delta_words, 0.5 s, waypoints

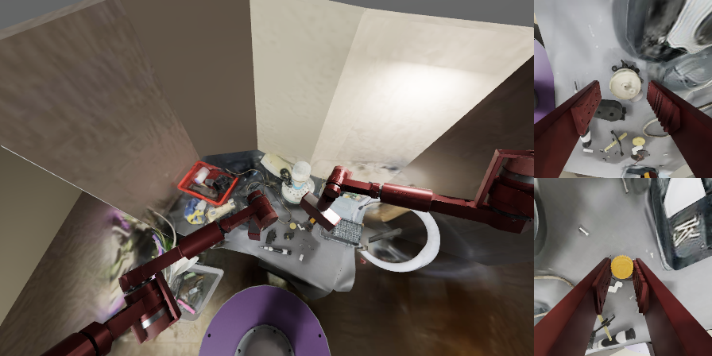R 217 817 270, 1 100 0, 69 0 -73, 21. L -31 808 242, 0 100 0, 13 0 99, 49. Base. Camera 866, 1 85 52, 100 -1 0

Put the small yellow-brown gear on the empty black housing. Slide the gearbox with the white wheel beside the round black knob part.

R left 71 up 12 near 21 tipaway 0 close 4 L left 59 up 76 near 11 cw 10 close 1 B500500499
